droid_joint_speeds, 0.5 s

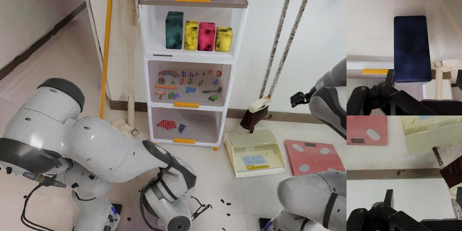R joints 15 -67 -19 -160 -23 123 8, 350 -432 408, 50 1 -87, -1 100 0, 88. L joints -20 -15 -80 -161 44 126 -147, 132 101 124, 79 19 -58, -21 98 4, 89. Camera -424 30 1002, 74 7 -66, 9 -100 1

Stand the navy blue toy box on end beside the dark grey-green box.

[0.00, 0.00, 0.00, 0.00, 0.00, 0.00, 0.00, 0.00, 0.42, -0.55, -0.71, 0.14, -0.39, 0.03, 0.07, 0.00]
